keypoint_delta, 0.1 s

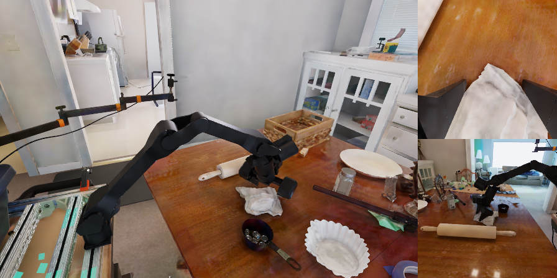R 215 501 593, 30 90 33, 76 -1 -65, 85. Camera 524, 0 46 89, 100 -1 0

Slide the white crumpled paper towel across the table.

R491500499489502499497504495
